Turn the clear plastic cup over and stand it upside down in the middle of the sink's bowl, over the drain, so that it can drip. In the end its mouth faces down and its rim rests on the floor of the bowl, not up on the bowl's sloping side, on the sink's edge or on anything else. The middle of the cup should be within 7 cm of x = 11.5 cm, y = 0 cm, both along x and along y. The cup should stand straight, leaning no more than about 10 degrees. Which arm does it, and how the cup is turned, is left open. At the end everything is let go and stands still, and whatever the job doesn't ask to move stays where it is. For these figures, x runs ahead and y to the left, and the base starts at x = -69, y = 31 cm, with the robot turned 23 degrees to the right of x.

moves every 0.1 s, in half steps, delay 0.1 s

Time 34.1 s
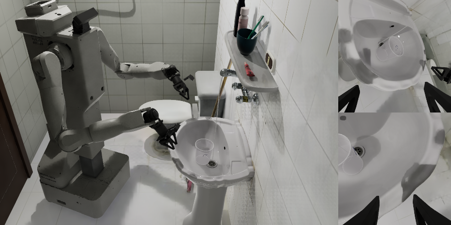C534 R514784588559578477463501407045e378768583 L533767688544546423468428439089e423776786 E500547

R535508552506498500500e535498522 L515486483491498504500
R534506549505498502500 L507490471489500505500e525482513
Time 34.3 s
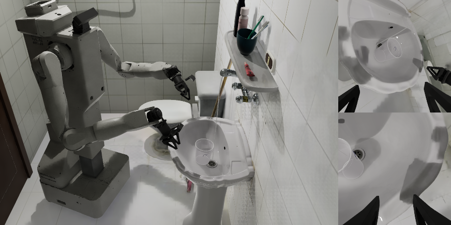C534 R518786594558578478462502407045e383768586 L535766687543544422469425441089e425774787 E500547

R542504537504504500500 L507494465486500508500e529478516
R547520550502504504500 L508494468488502507500
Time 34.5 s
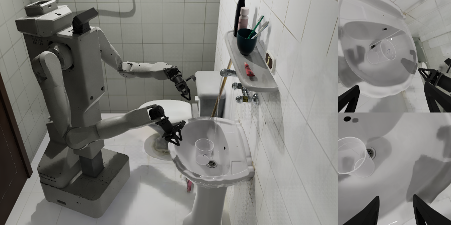C534 R521785597559579480462505407045e386769591 L534765681541541419471421446089e428773787 E500547

R532520556e535514561 L519486490493496503500
R536516550503500501500 L511484474489498505500e520492496
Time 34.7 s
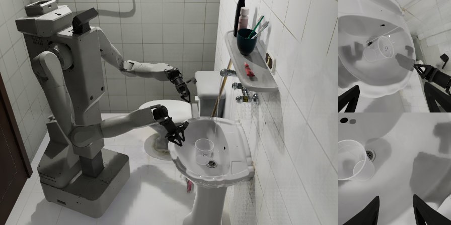C534 R526788605557580482462506408045e391771599 L536764679540540418473419448089e430772787 E500547

R545518535500502500500 L506488463486500508500e523492492
R551520524500504500500e546472502 L506494463486502508500
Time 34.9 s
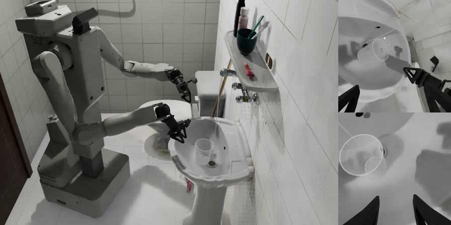C534 R529791609556581483462506408045e394771603 L535764674538537415475416453089e432772786 E500547

R539504520e537472489 L516488482491498504500
R534502507 L511488480491498504500
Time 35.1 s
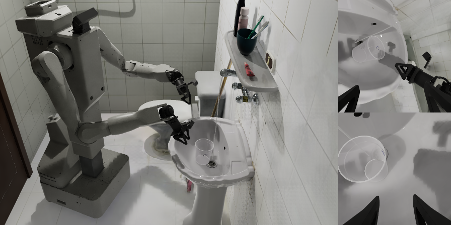C534 R532793612556581482462506408045e397770604 L536763673538536414476415454089e433771785 E500547

R535506491 L507492480489500505500e514494496
R532518493 L507496482491498504500e513492501
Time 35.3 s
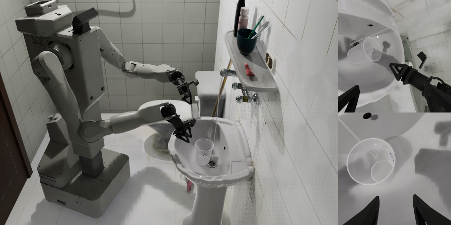C534 R535793613556581484462508408045e400768603 L537761670537533413477413457089e434772783 E500547

R526514495e524476490 L506498489495500504500
R522506501e522476486 L512494497
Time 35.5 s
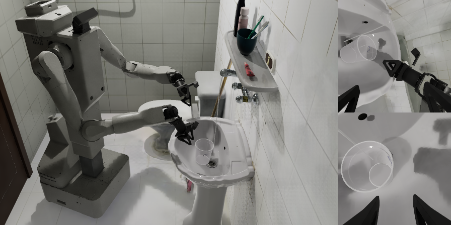C534 R538797613556581482461506408045e402766603 L536762667536531412478411460089e436771782 E500547

R519498494 L509494496496498502500
R518496486 L504498494494498502500
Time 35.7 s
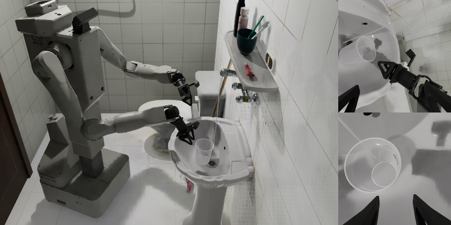C534 R540798615556581483463506407045e404765603 L537761667536531412478411460089e436771782 E500547

R516502491 L504500494e506496504
R515506494 L503500492e509494505
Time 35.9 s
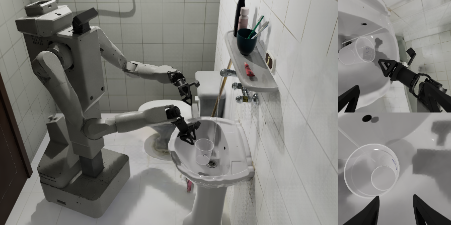C534 R541797613556581482462507408045e405763603 L537761666536530412479410461089e437771782 E500547

R516504497e518482490 L504498494496500502500
R511502500e513480486 L510494504
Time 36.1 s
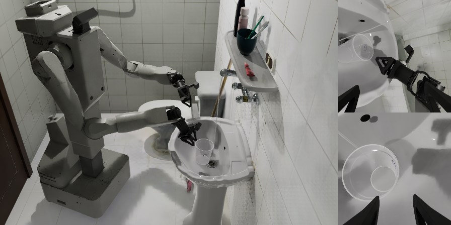C534 R542799614556581482461507408045e406763603 L536761664535529411480410462089e437771782 E500547

R508492492 L509496505
R504490483 L506500504
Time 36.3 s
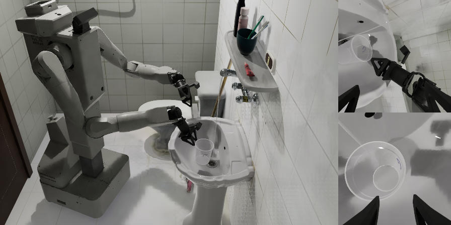C534 R543799616556581483462506408045e407761602 L537761665535529411480409463089e437770782 E500547

R502494484 L504500505
R501498491 L504500505
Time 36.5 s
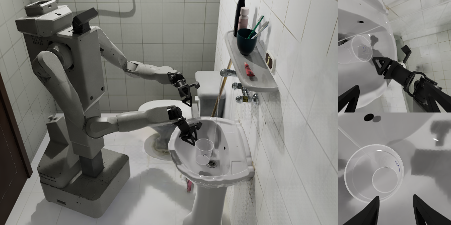C534 R543799615556581482462506408045e407761602 L537761665535529411480409463089e437770782 E500547

R500498496 L504500505
L503500503
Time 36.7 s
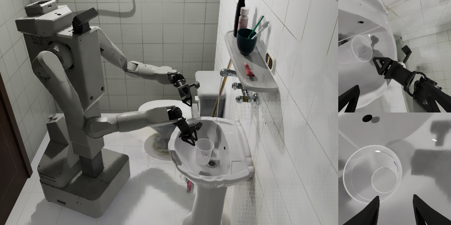C534 R543799614556581482462506408045e407761601 L537760665535529411480409463089e437770782 E500547

hold
hold
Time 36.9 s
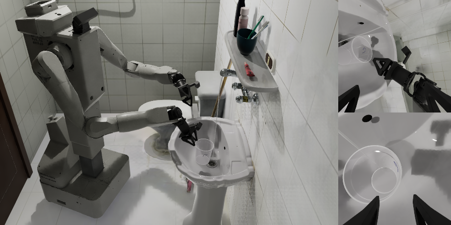C534 R543799614556581482462506408045e407761601 L537760665535528411480409463089e437770782 E500547

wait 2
R523512484502500504495
R545524468503498507495
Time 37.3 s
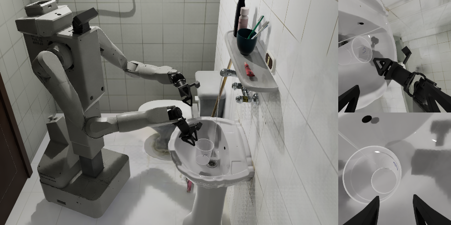C534 R544800613556581483462507408043e409759601 L538760665535528411480409463089e437770782 E500547

R548534464501500506500
R542532480
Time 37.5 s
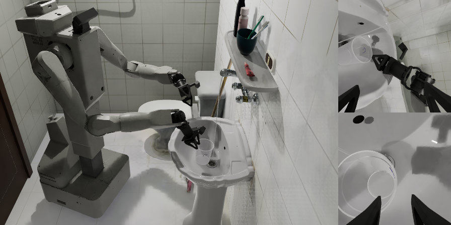C534 R549804608553583485461508408040e412756602 L538760665535528411480409463089e437770782 E500547

R537540495
R532550499
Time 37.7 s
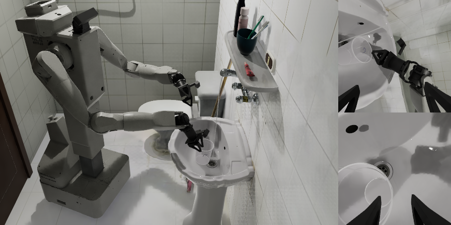C534 R553807607554583485461509408040e416754605 L538760665536528411480409463089e437770782 E500547

R524538494
R515520494 Le506492508
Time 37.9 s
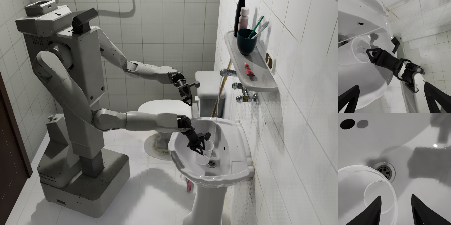C534 R555812607553583485461508408040e418753607 L538760665536528411480409463089e437770782 E500547

R510502498496498500494 Le506492508
R507496497496500500494
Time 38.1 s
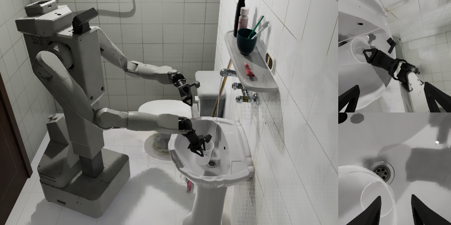C534 R556813607553583485461508408037e420752608 L538760665536528411480409464089e438770782 E500547

R504496498497500499488
R503500501497498499488e502496495
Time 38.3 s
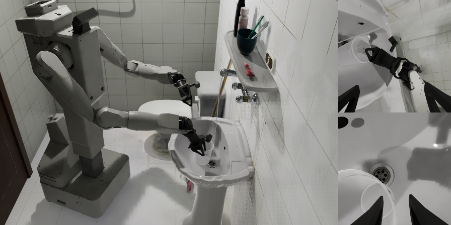C534 R556813607553583485461508408032e420751608 L538760665536528411480409464089e438770783 E500547

R502500499496498500488
R501500502498498501488
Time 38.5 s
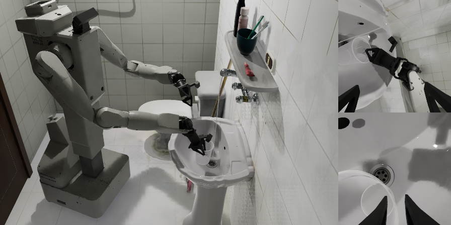C534 R556813607553583484461507408022e420751608 L538760665536528411480409464089e438770783 E500547

R500498500500500500489
R500502500500500500491
